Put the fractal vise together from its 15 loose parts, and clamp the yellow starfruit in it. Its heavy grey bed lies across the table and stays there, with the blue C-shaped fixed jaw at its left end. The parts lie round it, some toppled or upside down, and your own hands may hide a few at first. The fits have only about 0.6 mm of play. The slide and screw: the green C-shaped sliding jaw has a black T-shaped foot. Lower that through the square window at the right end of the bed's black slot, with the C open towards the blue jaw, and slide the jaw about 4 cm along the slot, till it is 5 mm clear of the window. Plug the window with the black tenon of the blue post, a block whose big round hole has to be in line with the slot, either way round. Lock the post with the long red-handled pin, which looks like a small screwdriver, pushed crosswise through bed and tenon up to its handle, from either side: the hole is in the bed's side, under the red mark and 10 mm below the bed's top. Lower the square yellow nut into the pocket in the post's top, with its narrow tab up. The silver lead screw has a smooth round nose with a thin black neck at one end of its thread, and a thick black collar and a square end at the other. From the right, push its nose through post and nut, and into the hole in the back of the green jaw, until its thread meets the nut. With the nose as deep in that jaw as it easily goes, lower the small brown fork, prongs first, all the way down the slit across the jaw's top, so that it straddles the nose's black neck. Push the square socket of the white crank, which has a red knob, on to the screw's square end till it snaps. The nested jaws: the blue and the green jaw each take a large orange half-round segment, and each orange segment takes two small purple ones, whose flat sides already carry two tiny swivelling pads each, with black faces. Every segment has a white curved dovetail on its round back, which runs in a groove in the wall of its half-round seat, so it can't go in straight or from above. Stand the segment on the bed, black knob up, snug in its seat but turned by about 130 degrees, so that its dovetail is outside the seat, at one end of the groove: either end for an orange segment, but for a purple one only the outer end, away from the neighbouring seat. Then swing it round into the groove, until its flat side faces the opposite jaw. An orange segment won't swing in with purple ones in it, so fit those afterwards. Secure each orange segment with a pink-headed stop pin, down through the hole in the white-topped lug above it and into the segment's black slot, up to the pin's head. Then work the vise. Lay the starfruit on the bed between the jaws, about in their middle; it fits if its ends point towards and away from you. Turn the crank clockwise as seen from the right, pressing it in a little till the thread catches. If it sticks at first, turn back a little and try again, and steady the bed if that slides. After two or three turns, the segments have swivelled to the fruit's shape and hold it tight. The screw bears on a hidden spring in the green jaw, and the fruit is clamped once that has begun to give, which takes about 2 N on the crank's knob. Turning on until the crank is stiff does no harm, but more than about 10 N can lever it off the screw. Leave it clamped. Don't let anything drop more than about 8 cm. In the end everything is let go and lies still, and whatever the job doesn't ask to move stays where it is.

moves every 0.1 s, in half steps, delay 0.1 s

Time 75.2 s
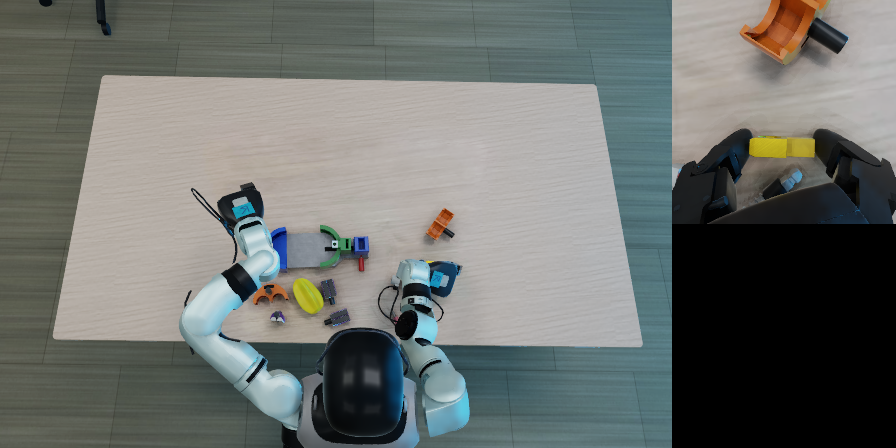C572 R571794324503588548600499495049e549742276 L460735331500600499482501598094e449698276

R505458497497482485490
R512446495498470472490
R513440491496456459490
R512438492496446452490
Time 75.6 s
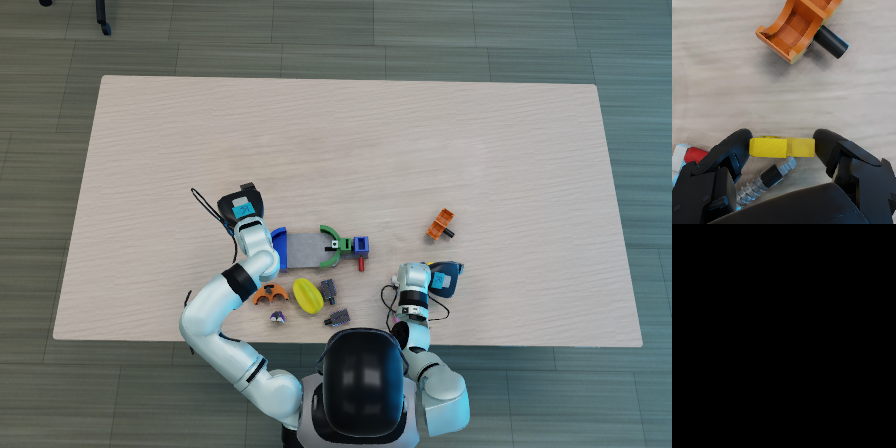C572 R571789322504589546599492507049e547746271 L460735331500600499482501598094e449698276

R508450491495440448490
R505458494496436446490
R502474489495436445490
R498484487493434447490
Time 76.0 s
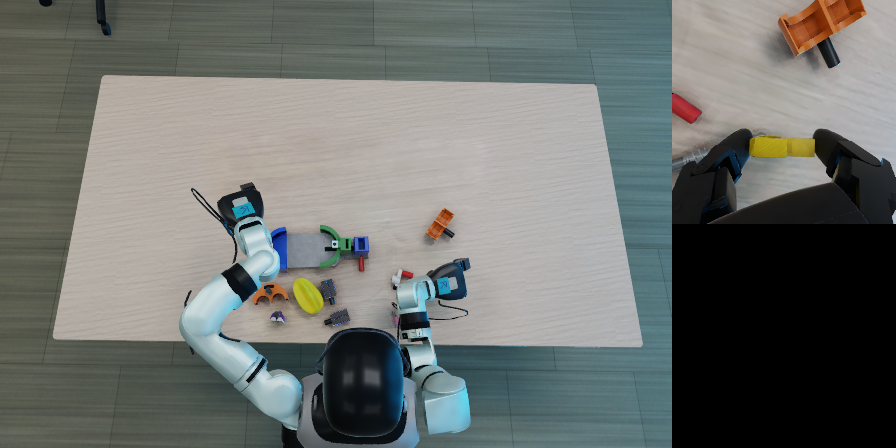C572 R575783318515588544584465541049e552752260 L460735331500600499482501598094e449698276

R495490488493434449490
R497492485495436451490e558504445
R500494484495438451490e559496448
R503494484495438448490
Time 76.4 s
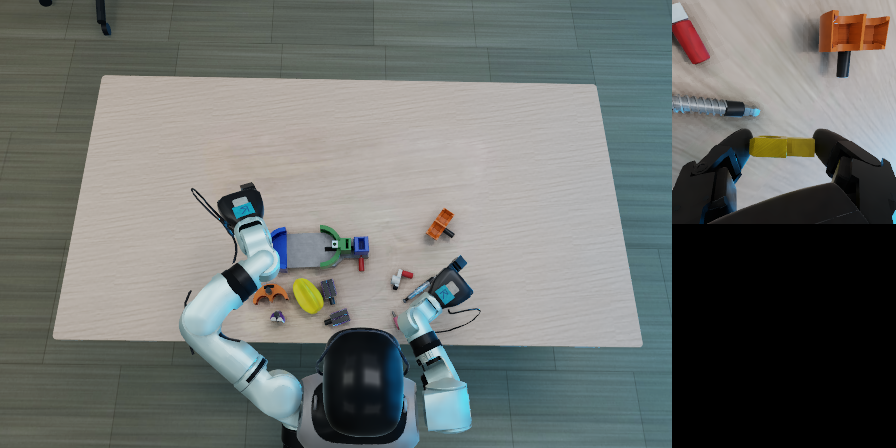C572 R576783315524585547549448570049e564753251 L460735331500600499482501598094e449698276

R506496484495438448490
R504502480492438451490
R504504480492438451490
R504504480495438451490
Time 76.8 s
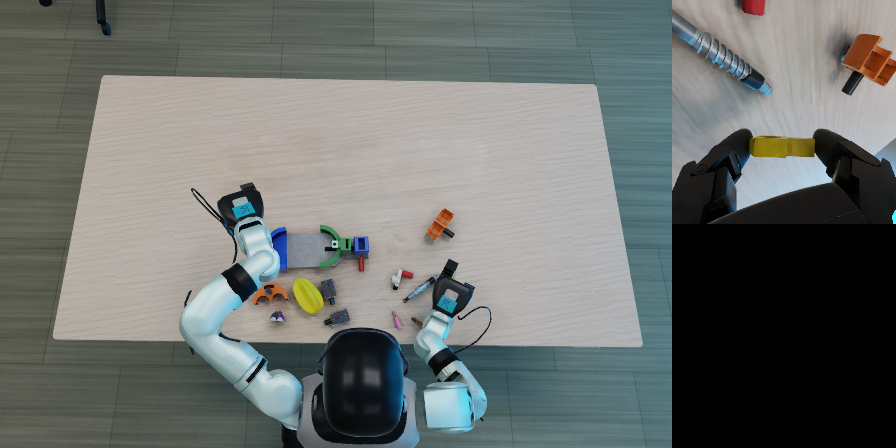C572 R577783311530579553495445584049e577749244 L460735331500600499482501598094e449698276

R507506477493440449490
R514508475492442448490
R515508476492440448490
R515510476492440448490
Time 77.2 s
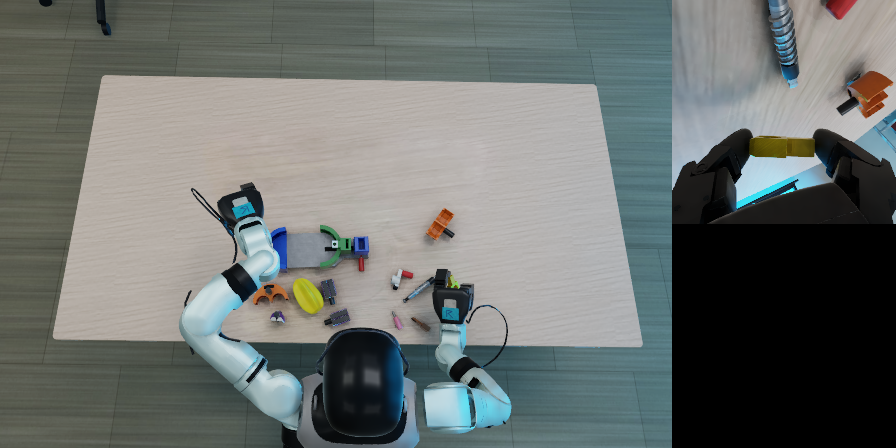C572 R577784308531573561455455577049e584744242 L460735331500600499482501598094e449698276

R514514475491440450490
R514514475492442448490
R517522478493444449490
R515532476492446454490
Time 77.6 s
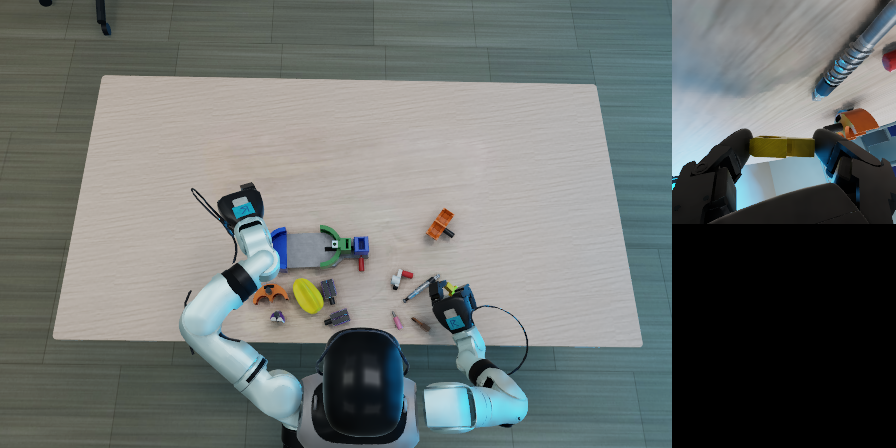C572 R578787304528568568419477555049e589738244 L460735331500600499482501598094e449698276

R519538482494462464490
R520542483495474472490
R518532492499488483490
R518520494498496490490
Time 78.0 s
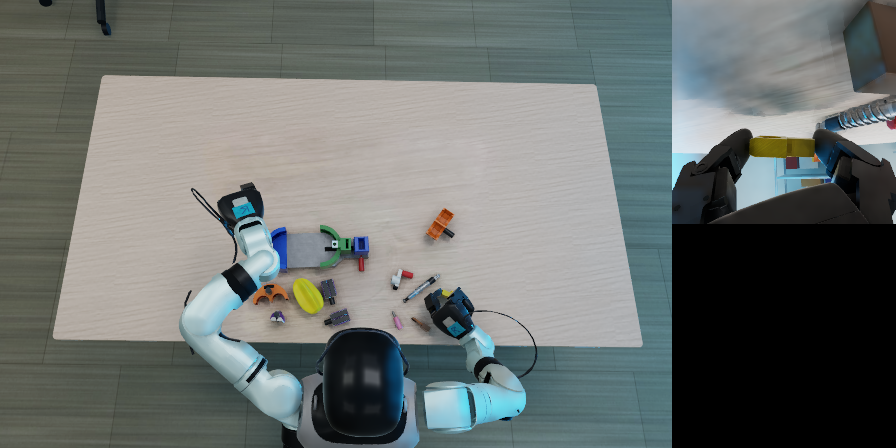C572 R578793301523565573406495534049e589739246 L460735331500600499482501598094e449698276

R517512496500502494490
R515510497
R515508497
R517506499
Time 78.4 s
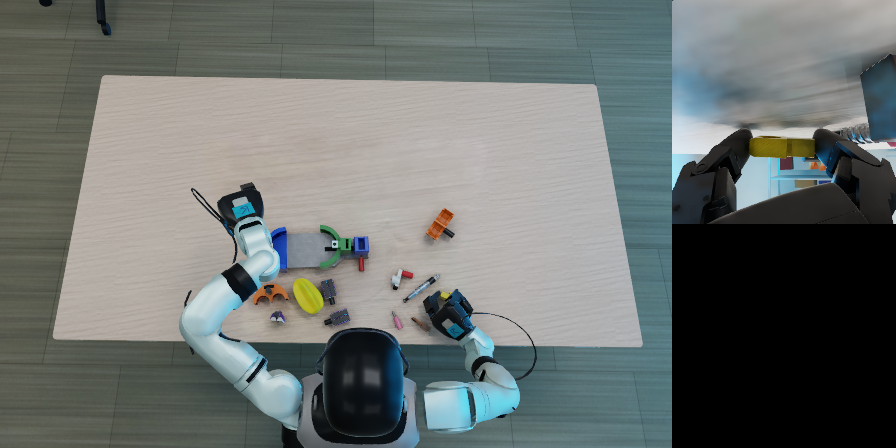C572 R579796301522564573405497531049e587741247 L460735331500600499482501598094e449698276

R516508500498506496490
R514508499497506497490
R514508499496506499490
R514508499496506499490
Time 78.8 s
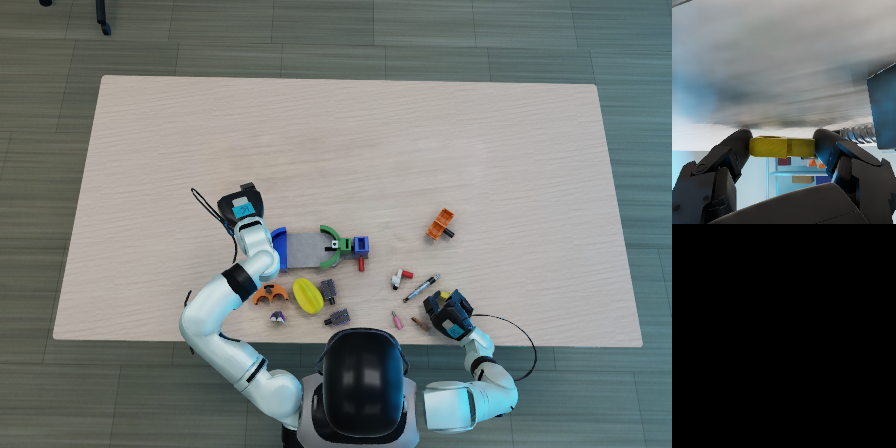C572 R579796301521563575405497530049e586742248 L460735331500600499482501598094e449698276

R514506499496508499490
R513508498496508499490
R514506499496508499490
R514508499496508499490
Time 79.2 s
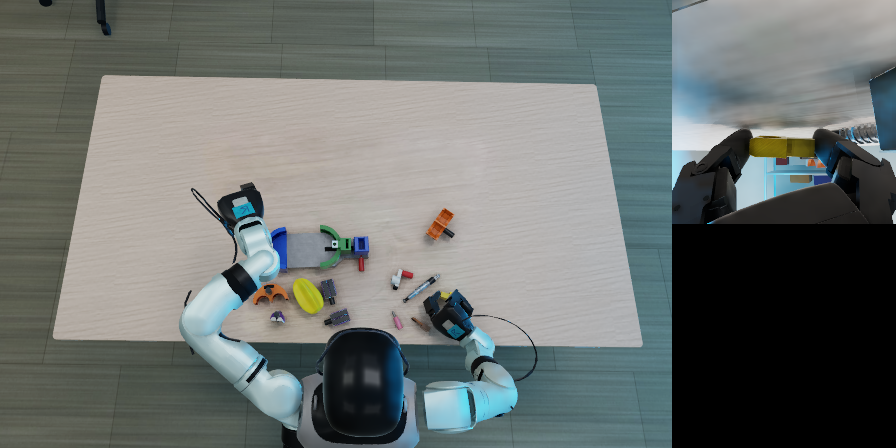C572 R579796301521562575404497529049e586742248 L460735331500600499482501598094e449698276

R513508498496508499490
R514506499496508499490
R507504501498504499490
R502500501500500500490
hold
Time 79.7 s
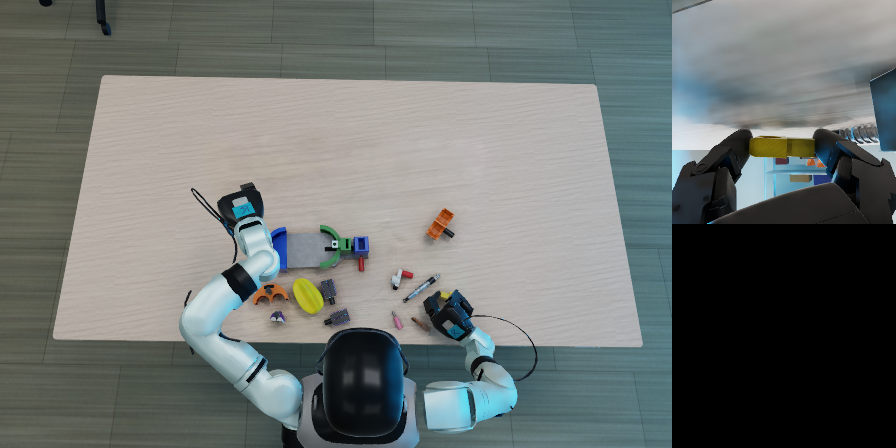C572 R579796301521562576404497529049e586742248 L460735331500600499482501598094e449698276

hold
R506502500498502499525
R506502500498502499525
R506502500498504499522
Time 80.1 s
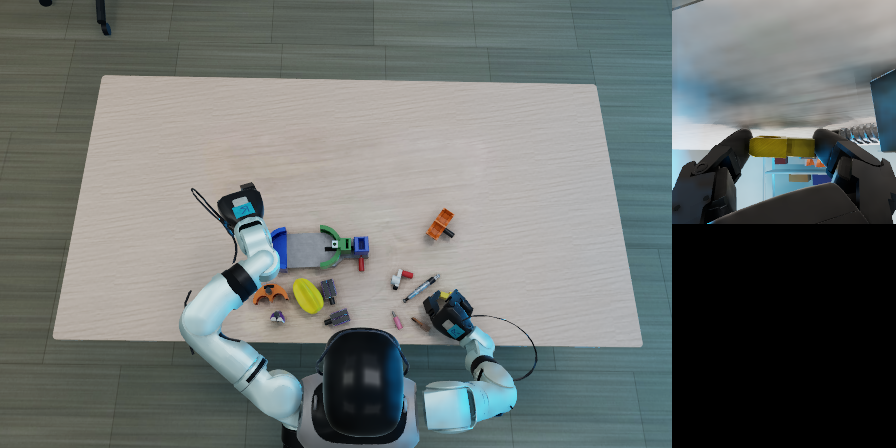C572 R578796301519562576404496527055e586742248 L460735331500600499482501598094e449698276

R511500499498506499514
R514496496498506499510
R509490492498502499508
R506476490501502498507
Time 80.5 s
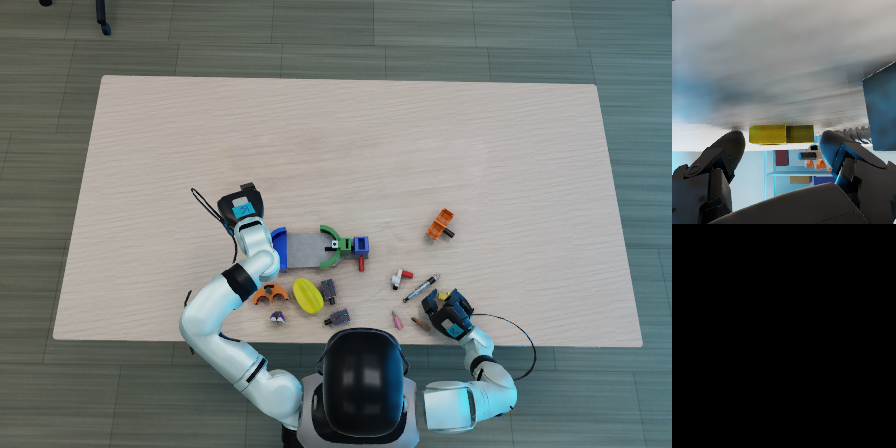C572 R578796301521563575404497529063e586741248 L460735331500600499482501598094e449698276

R499466489501500498506
R495468490503500500505
R497474495503500500505
R497486497502500501505
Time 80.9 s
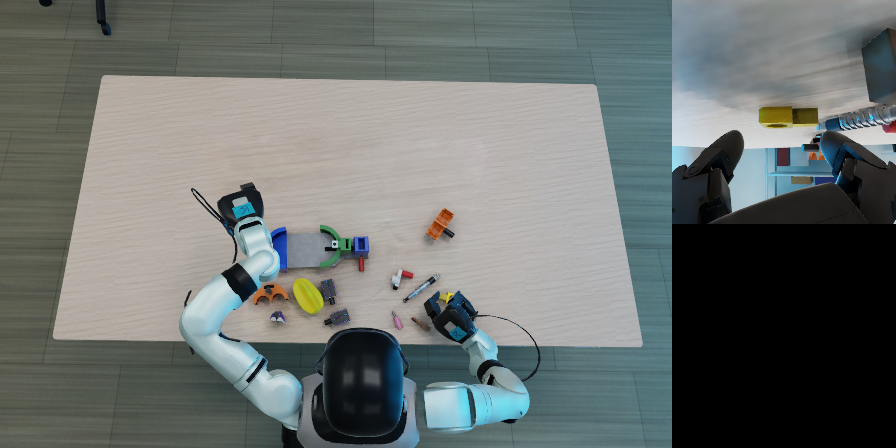C572 R578791299521564574405497530064e590737245 L460735331500600499482501598094e449698276

R501492498503500500505
R503496500501500498505
R504496498501500498505
R504496498501500498505
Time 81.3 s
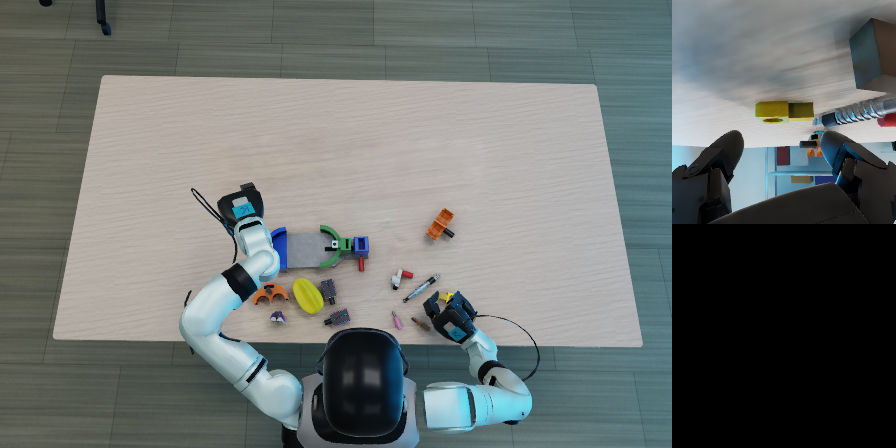C572 R578790299521564574405497530064e591737245 L460735331500600499482501598094e449698276

R504496498501500498505
R503496500501500498505
R502498501501500498505
R502498501501500498505
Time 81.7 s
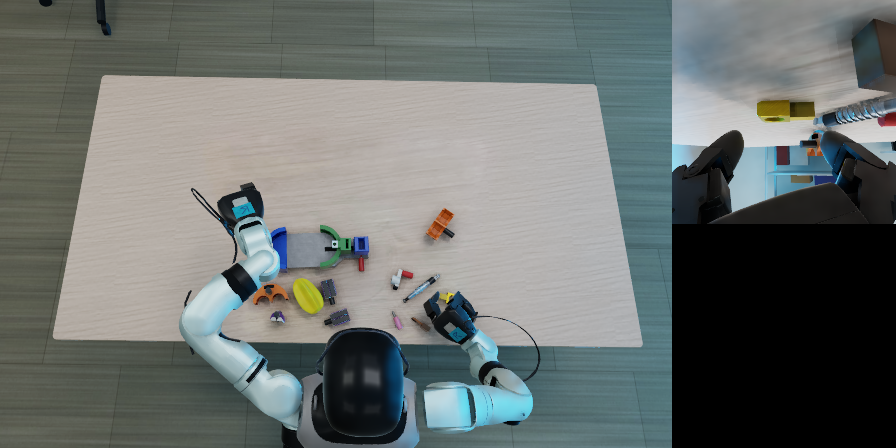C572 R578790299521563575404497529064e591736245 L460735331500600499482501598094e449698276

R503500500500500500505
R501500498500500500505
R500500500500500500505
R499494502499510502461
